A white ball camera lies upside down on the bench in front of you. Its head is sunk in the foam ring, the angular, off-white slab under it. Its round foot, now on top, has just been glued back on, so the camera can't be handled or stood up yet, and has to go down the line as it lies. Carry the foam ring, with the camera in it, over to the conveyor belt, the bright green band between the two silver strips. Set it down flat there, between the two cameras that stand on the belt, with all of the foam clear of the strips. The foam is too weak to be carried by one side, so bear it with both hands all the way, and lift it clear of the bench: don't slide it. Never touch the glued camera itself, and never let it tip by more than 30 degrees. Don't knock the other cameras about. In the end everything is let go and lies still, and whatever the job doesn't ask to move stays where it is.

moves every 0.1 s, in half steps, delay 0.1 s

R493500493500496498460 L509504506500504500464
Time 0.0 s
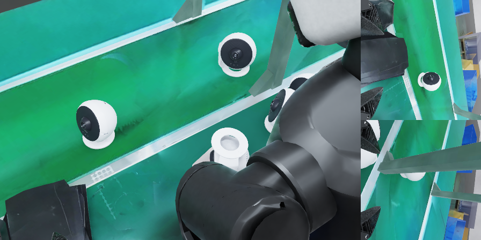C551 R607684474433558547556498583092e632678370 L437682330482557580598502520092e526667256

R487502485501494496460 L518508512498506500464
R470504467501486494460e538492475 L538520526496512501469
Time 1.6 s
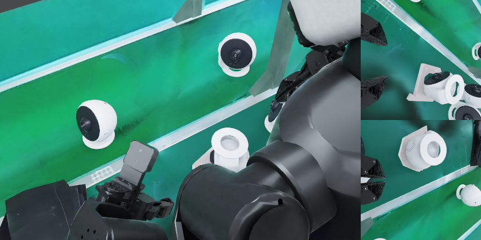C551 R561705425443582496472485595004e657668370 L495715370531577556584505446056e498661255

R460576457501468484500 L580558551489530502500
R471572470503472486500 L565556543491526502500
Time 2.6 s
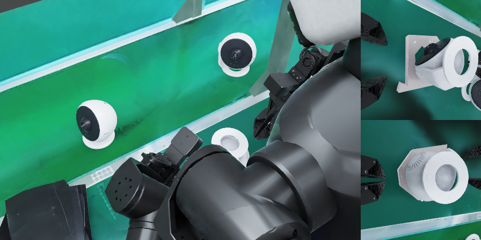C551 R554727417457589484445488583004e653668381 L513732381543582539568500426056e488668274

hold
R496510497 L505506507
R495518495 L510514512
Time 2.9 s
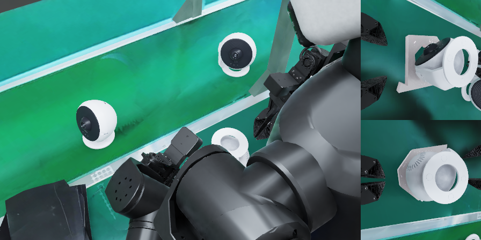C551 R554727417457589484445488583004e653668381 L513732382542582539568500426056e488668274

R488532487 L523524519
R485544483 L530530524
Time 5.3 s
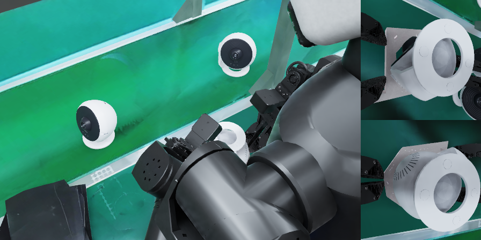C551 R548733412458590485445488583003e648672378 L523734391542582538568500426057e493674285

R482490468495494505500 L529482508505504495500
R482490468493494505500 L529484508505504495500
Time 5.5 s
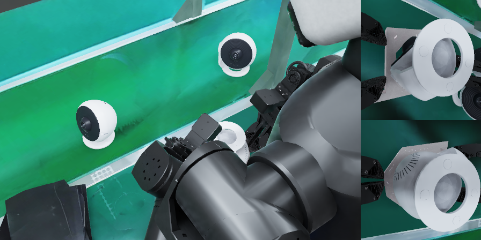C551 R548733412458590485445488583003e648672378 L523734391542582538568500426057e493674285

R482490468493494505500 L529484508505506495500
R482490468493494505500 L529484508505506495500
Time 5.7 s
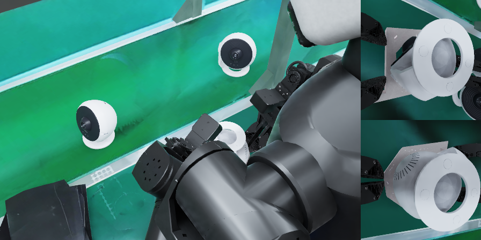C551 R548733412459590485445488582003e648672378 L523734391542582538568500426057e493674285

R482492468495494505500 L529484508505506495500
R482492468495494505500 L529484508505506495500
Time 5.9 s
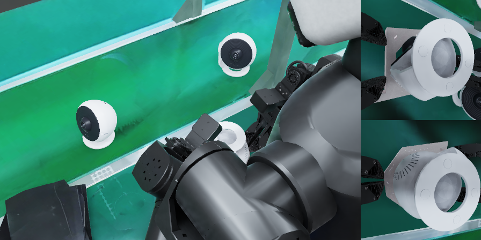C551 R548733412459590485445488582003e648672379 L523734391541582539568500427057e493674285

R482492466493494505500 L529484508505506495500
R482492466493494505500 L529484508505506495500
R479492471495494507500 L526484513505506495500
R474492476495494507500 L523484517503504495500
R465492489495494507500 L515484529503504496500
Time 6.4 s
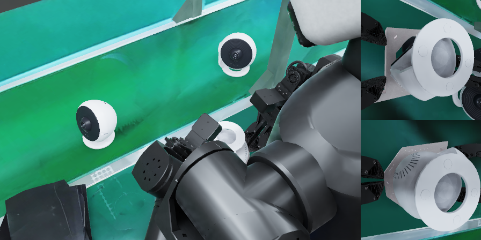C551 R547733412458590485445488582003e647672379 L523734392541583538568500427057e493674286

R457490500496494507500 L508484542505504497500
R449490512498492510500 L500484553505502497500
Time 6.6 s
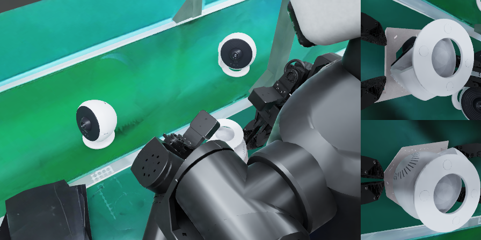C551 R545733416457589486445487582003e645672381 L521734395541583539568501427057e492675289

R441492519498490510500 L494486560
R433490531500492510500 L486484573503502496500
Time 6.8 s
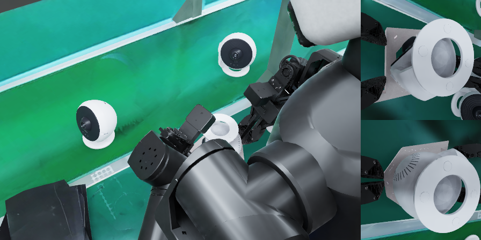C551 R541734421456589486444485581003e642673384 L517734400540583539569501428057e491675294

R427490537500492510500 L480484580503502496500
R422490544502492511500 L478482587502500498500
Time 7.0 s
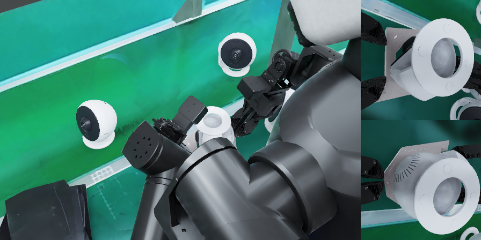C551 R535733430455588489444481580003e636673389 L511734409539584539570500429057e490675302

R419490547502490513500 L476484591
R416490551502490513500 L475482595502500498500
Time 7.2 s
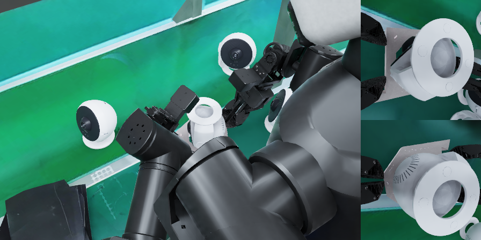C551 R529734439452587491443478579003e630672394 L506734417537584539571501430057e489673310

R414490552504492511500 L475482597
R413490550504492511500 L474482599502500498500
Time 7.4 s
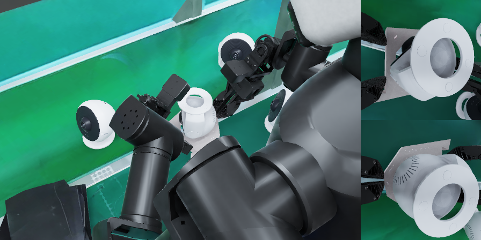C551 R525734445451587493443475578003e625671398 L502734423536585539572501431057e488672317

R413490548504490511500 L475482597
R416488544504490511500 L479482594502502498500
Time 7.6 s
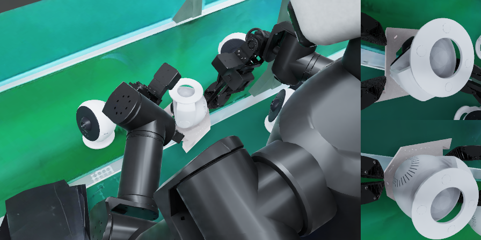C551 R519734454450586495443471577003e619669403 L496734431535585538573500432057e488669325

R417488538504490511500 L482480590502500498500
R422490531502492509500 L489482584
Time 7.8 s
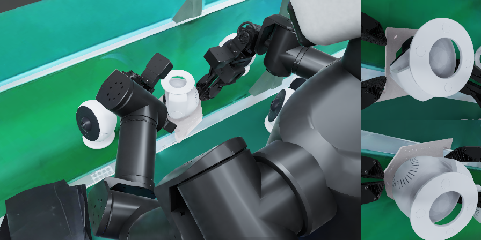C551 R513734462448585497443467575003e612666407 L491734439533586538575500433057e488665333

R426492524500492508500 L493484578505502497500e495448575
R433496511500490508500 L501488567e495450564
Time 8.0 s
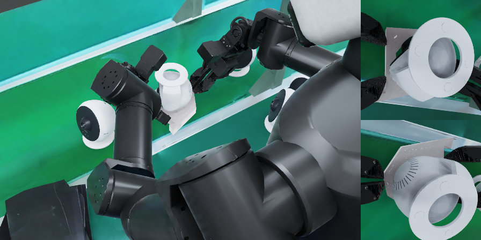C551 R509734468447585499443466575003e606663411 L487735445533586538576500435057e487660340

R436500502500490508500 L504490560504504499500
R447506489498492508500 L515496548505504497500
